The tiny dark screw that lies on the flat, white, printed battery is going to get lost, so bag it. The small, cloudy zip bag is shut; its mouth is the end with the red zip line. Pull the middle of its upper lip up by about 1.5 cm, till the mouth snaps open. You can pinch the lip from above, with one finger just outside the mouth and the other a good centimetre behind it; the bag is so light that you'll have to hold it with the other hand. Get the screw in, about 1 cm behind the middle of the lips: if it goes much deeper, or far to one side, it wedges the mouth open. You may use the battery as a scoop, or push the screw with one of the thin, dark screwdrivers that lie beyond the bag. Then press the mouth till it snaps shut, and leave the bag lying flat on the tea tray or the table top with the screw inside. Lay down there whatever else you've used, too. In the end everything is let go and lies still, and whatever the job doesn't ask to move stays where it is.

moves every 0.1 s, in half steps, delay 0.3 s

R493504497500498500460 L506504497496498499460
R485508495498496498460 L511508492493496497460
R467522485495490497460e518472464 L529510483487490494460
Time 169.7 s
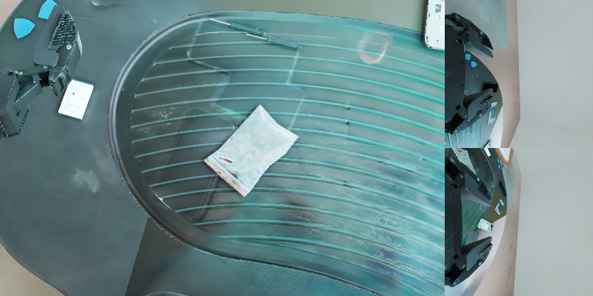C575 R581658317471524593596501529083e586676186 L443658340513526596599499487083e428687220

R452528480495486497460e524458451 L543522476486482488460
R467526483496490499460 L538502487496490490468e573506510
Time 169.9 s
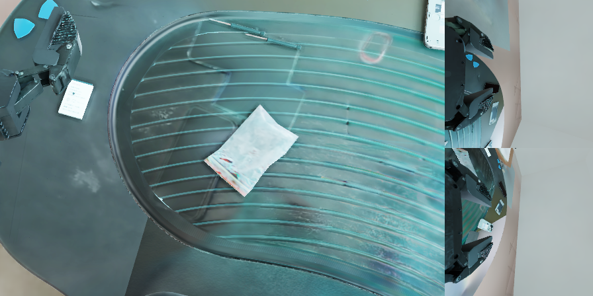C575 R580658316471525592595501530073e586676185 L443659339511528595599498489074e430688221

R487512494496498501462 L515502495499500496479
R498502500498500500474 L502500498500500500488
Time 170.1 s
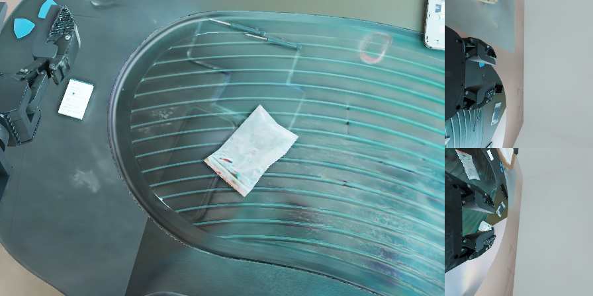C575 R576660315468526591594499534044e588673182 L445662337507533594600496495046e436688224

R498498500500500498490e508494497
hold
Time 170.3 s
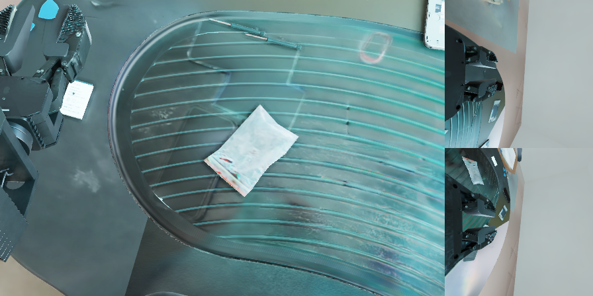C575 R574662314465527590593500536019e589671179 L449662336506534594600493497028e443689225

hold
hold
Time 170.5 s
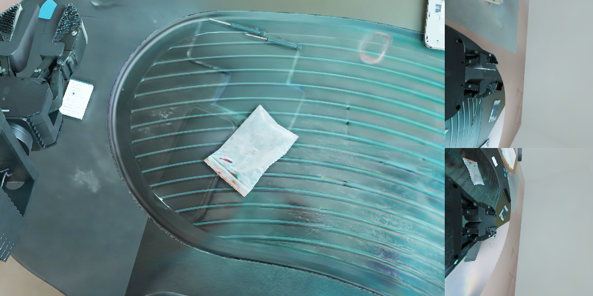C575 R573662314466528590593500536000e589671179 L449662336506534594600493497021e443689225

hold
R491504495500496500500 L506504497496498499500
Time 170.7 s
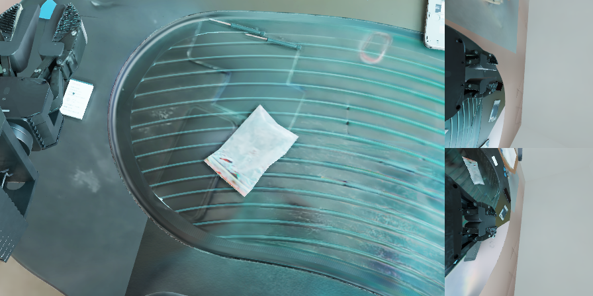C575 R573662314466528590593500536000e590670179 L449662336505534594600493497020e443689224

R482510491500494498500 L513508492491496497500
R465524484495490497500 L527516483481490493500
R445532477493484497500e527460469 L536522475474486490500
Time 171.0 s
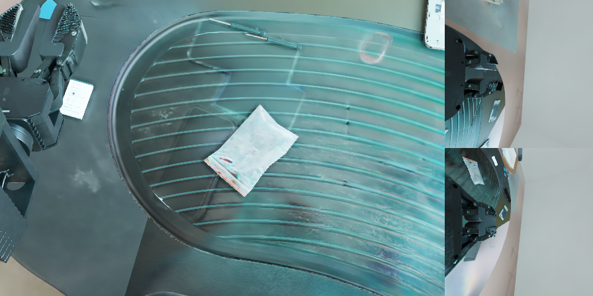C575 R573662314465528590593500536000e590670179 L449662336505534594600493498020e443689224

R436534473493482497500e533452470 L547526467465484488500
R436540469491482495500 L554530458461480485500e263436535
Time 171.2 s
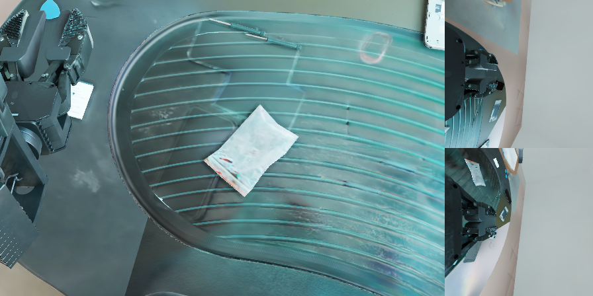C575 R571663312464529589592499538000e590668177 L450663335503537593600492501020e443689225

R460526481495490497500 L544534460463484488500e172366551
R456522481495488497500 L536578441449482489500e133244599
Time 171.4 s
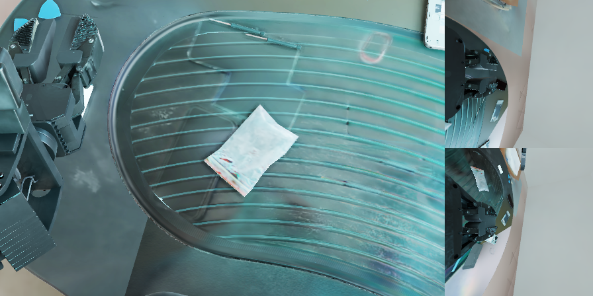C575 R565666310459530586590498544000e593665175 L453665333500541591599490505020e441688228

R471516487496492499500e519478495 L510600441447480497500e198200618
R460520481496488499500e526474496 L483624436437470497500e269160640
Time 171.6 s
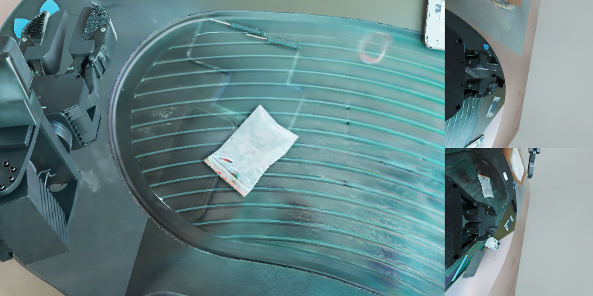C575 R560669308455533583587498549000e595662173 L458659334500540592599484506020e428685232

R500504498500500500500 L418616462455466510500e326208583
R513498504 L374606477464460512500e375270538
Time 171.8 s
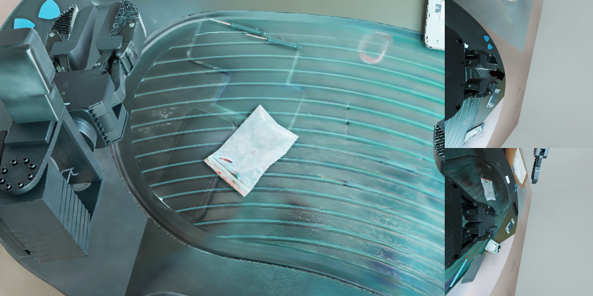C575 R556671306452535581586498552000e596660172 L469656332507542591598480502020e409675239

R513496506 L364580491474460513500e414334505
R476512492498494498500 L418554484472464505500e468354540
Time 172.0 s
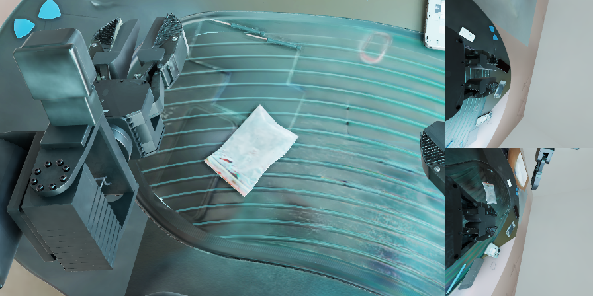C575 R554672305450535579584497554000e598658172 L478658329512548587598478499020e395660249

R474514490498492498500e523480502 L481522487484482501500
R458522481495488497500e531474503 L525514481483488497500
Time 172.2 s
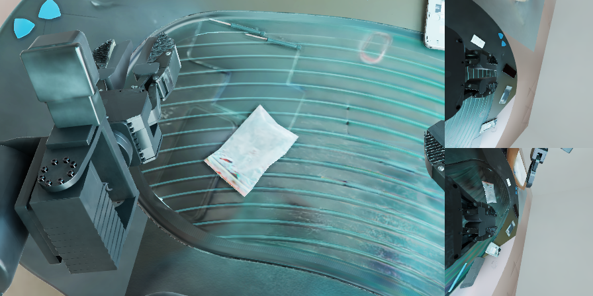C575 R555672305451535580585498553000e598658172 L470667327502557582598481510020e387643253

R449532474493486495500 L534518474477484494500
R460524481494490499500 L522510484484490499500
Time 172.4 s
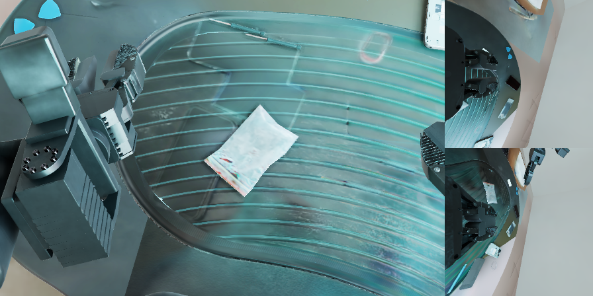C575 R553673305450536579584497554000e599657172 L464672325494564577596483522020e384630257

R458522481496488499500 L522508486486490498500e553440546
R449530476495486495500e534482520 L534520476478484492500e561456548
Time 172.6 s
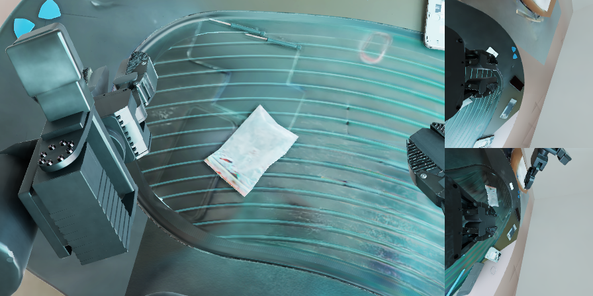C575 R549675303447538576581497558000e602655172 L467674322492570571594482528020e388620265

R460522481495490497500e531482517 L528510485485490496500
R458524479496488499500 L526510485485490495500
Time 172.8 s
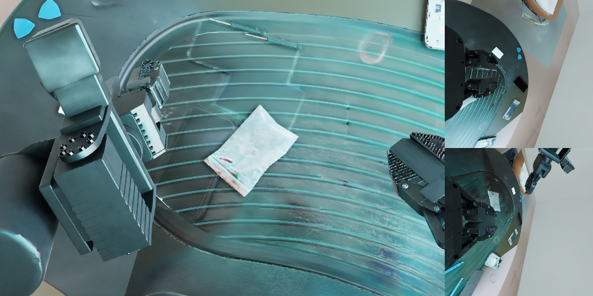C575 R545677301445539573579497561000e604654173 L470675320490575566593483533020e395611272

R447530475493484497500 L537516479478484492500
R460522481494488499500 L530514485483488493500e541484523
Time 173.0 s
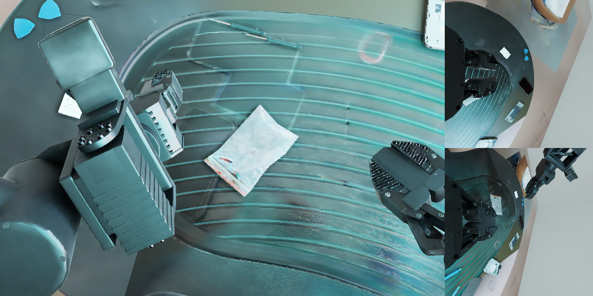C575 R540680299442542570576497565000e606653175 L473677317489580559591484538020e400607277

R461520485495488497500 L531514482483488493500e538488522
R450530478495482495500e538496552 L536518475476482492500
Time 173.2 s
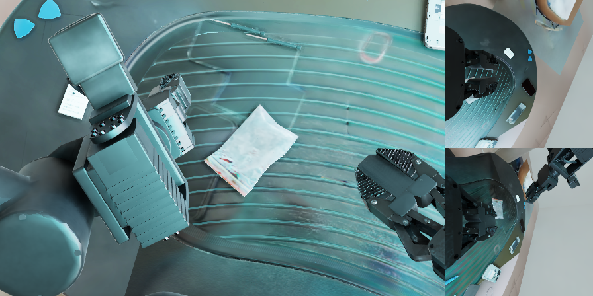C575 R536682297439543567573497568000e609652177 L476679315488584554589485544020e403607279

R443536475495482495500e538494556 L542520474472480489500
R449536476495488497500 L539522477469480487500
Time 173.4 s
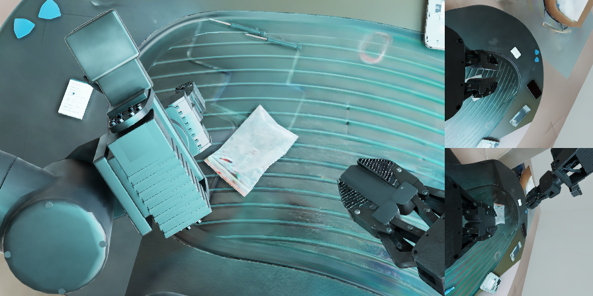C575 R532685295437545563570498572000e611652180 L479681313488588547586486548020e408606282

R453536478495490497500 L540530475474482490500e535516516
R460534481495490497500 L544536472480486491500e544512519
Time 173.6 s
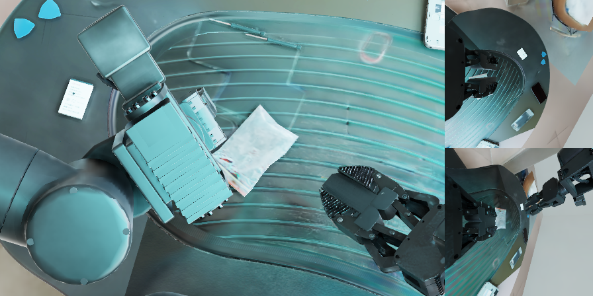C575 R527688293434547558565498576000e615652185 L483683310488592538583488555020e411608284

R471528487496492499500 L537532477485490495500
R476524490498494498500 L527530483487490494500
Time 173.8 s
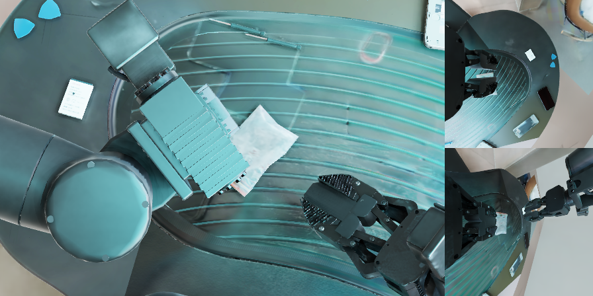C575 R522691290432549555562498578000e617652189 L487686308490596527578491562020e414611285

R480522491498494498500e511500529 L522526486487490496500
R482518491e513498528 L518522489487492496500
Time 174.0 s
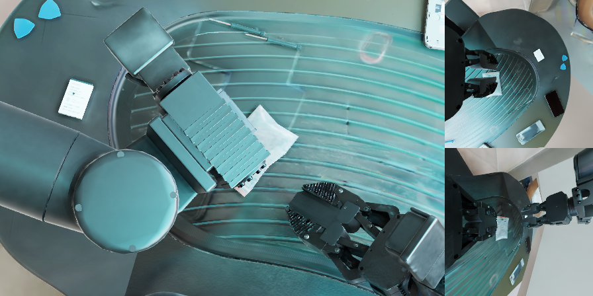C575 R518694288431550552559499581000e617653193 L491689305491598520575493565020e418613287

R487514496500496498500 L515518491491494495500
R489512494 L513514492493494497500
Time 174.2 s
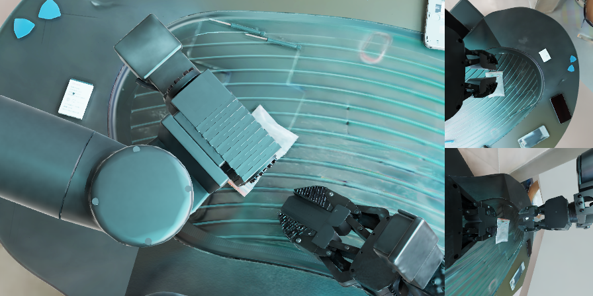C575 R516696288430551550558499582000e618654195 L493692303492598515573495568020e420616288

R493510497500498498500 L511512494494494499500
R493510497 L510510496493496497500
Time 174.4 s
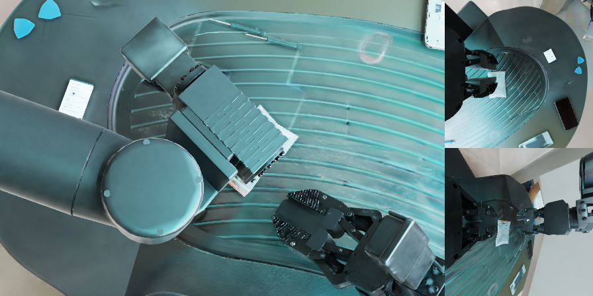C575 R514698287429552549556499583000e619654198 L495694302493599511572497570020e421618288

R493508497498498498500 L508510497493496497500
R493510497 L506510497496496499500
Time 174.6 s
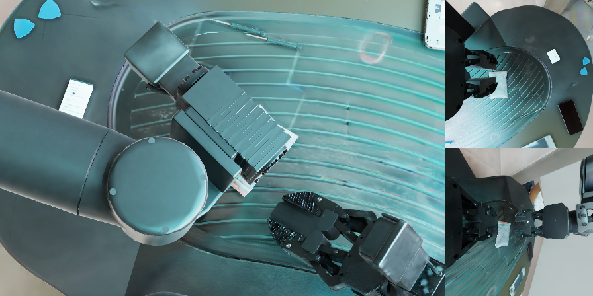C575 R513699286429552548555499583000e619654199 L496696301494599509570498571020e422620288

R493508497 L508508497496496499500
R496506499e506494513 L506504499
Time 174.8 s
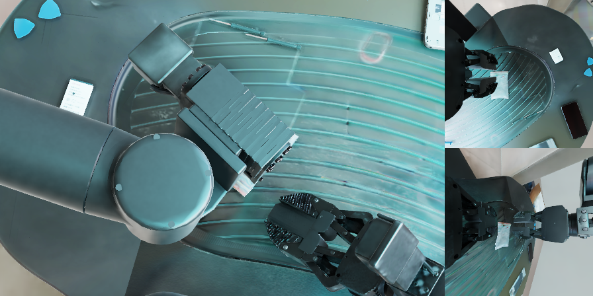C575 R512700286429552547555499584000e619655199 L497697300494600507570499572020e423621288

Re508492511 L502502502
hold
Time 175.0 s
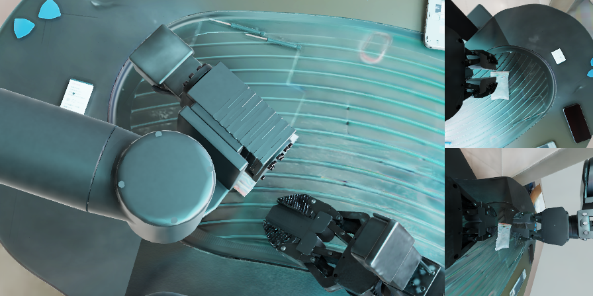C575 R511700286429553546554500584000e619655200 L498698300495600505569500572020e423622288

hold
hold
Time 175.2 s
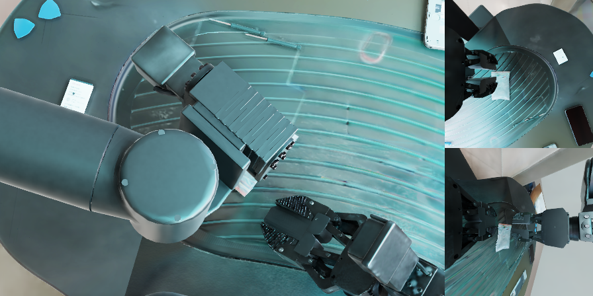C575 R511701285429553546554500584000e619655201 L498698299495600504568501573020e424623288

R486504511500498500500 L498510502
R471506521 L496518503500496500500
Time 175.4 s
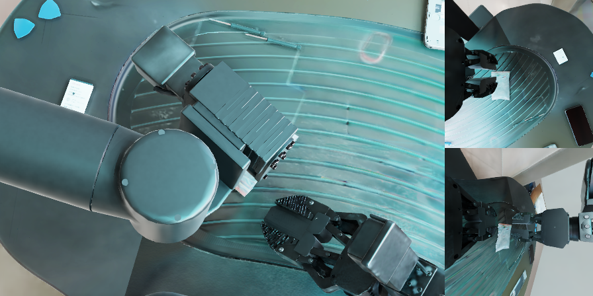C575 R511701285429553546554500584000e619655202 L498698299495600504568500573020e424623288

R457510532 L494528499
R453510535 L496530501
R458508530 L496526499
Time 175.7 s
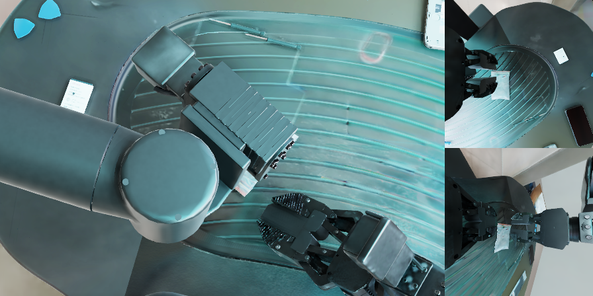C575 R509701287429553546554500584000e618658204 L499699299495600504568500573020e424623288

R475516519 L496522501
R490524510 L498524500
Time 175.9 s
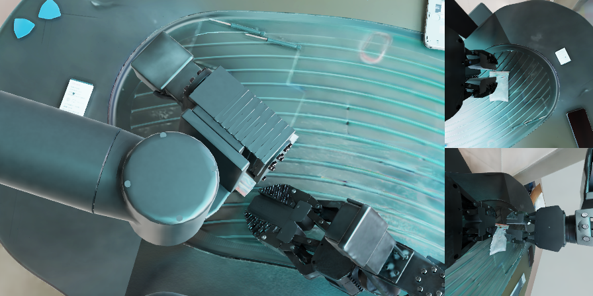C575 R505703290429553546554500584000e614663208 L498702299495600504567500574020e424625288

R496520503 L498520502e499522496
R498512500 L498516500e499520496
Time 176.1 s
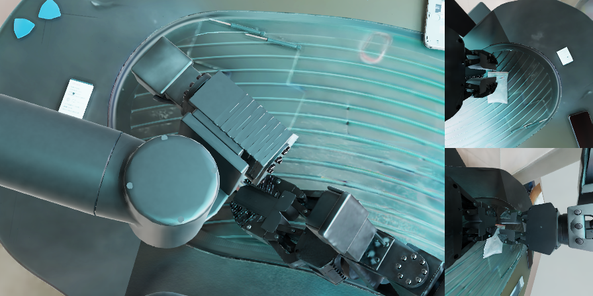C575 R501703293428553546554500584000e611668211 L498704299495600504567500574020e424626288

R500504500 L500512500
L498508500
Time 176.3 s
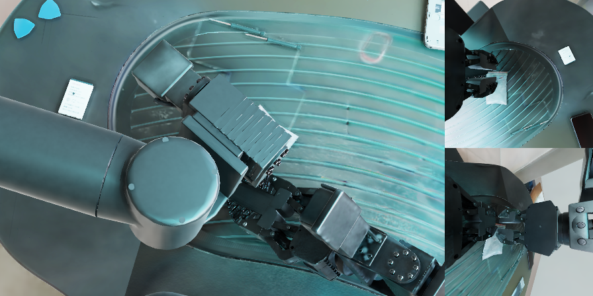C575 R500706293429553546554499584000e610669212 L498706299495600504567500574020e424628287

L498504502
hold
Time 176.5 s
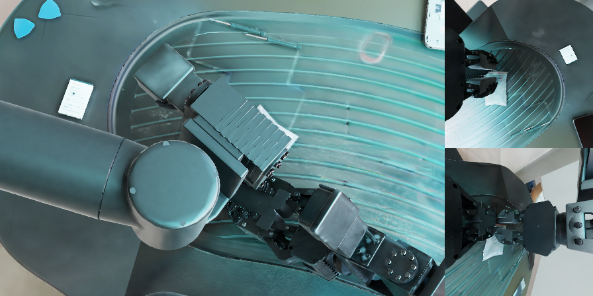C575 R500707294429553546554500584000e610669212 L498708299495600504567501574020e424629287

L498502500500498500481
L498502500500498500481
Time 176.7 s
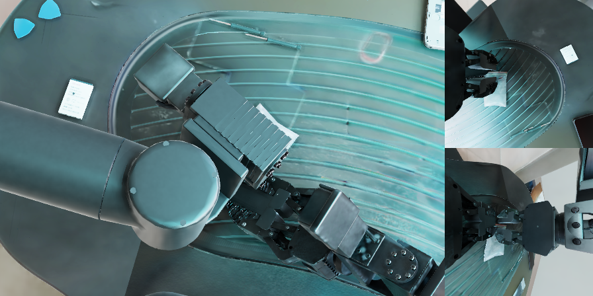C575 R500707294429553546554500584000e610669212 L498708299495600504567500574020e424630287

L498502498500498500487
L498502498500500500491
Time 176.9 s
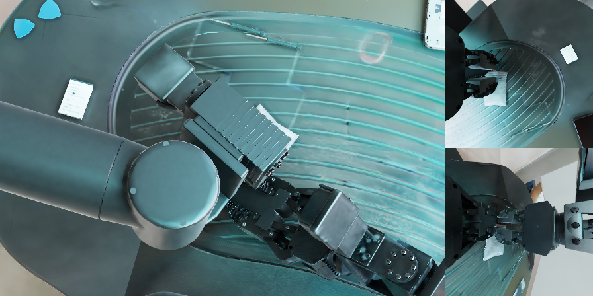C575 R500707294428553546554500584000e610669212 L498708300495600504567500574017e424630287

Re507494507 L498498498500500500491
Re508494509 L498494500500500500491
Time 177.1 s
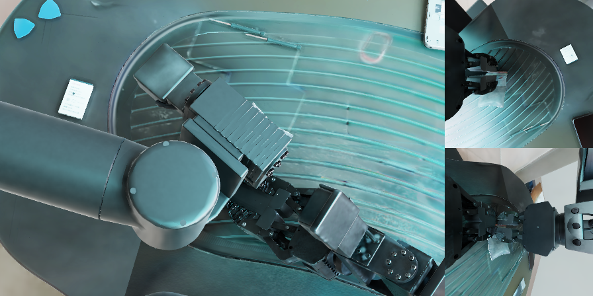C575 R500707294428553546554500584000e610669212 L498708300495600504567500574010e424630287

L500490500
L500484500
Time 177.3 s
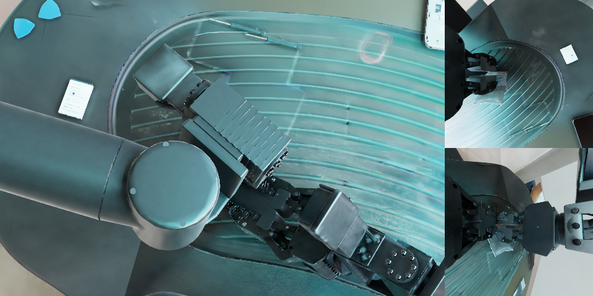C575 R500707293428553546554500584000e610669212 L498708300495600504567500574010e423630287

L502486502
L503484506
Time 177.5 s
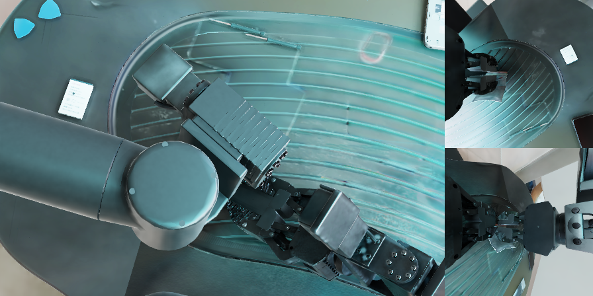C575 R500707293429553546554499584000e611668213 L498708299495600504567500574010e423630287

L503482506
L505484505
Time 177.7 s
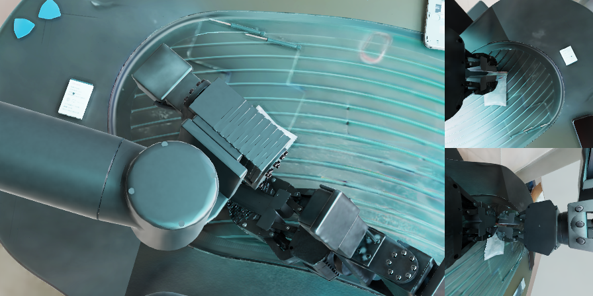C575 R500707293429553546553499584000e611668213 L498707299495600504567501574010e423629287

L505486505
L505490503
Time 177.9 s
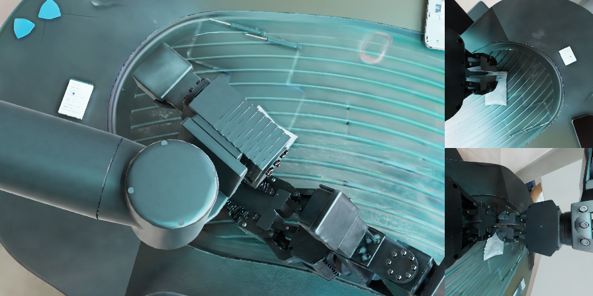C575 R500707294428553546554500584000e611668213 L498706299495600504567501574010e423629287

L505490503
L505492503
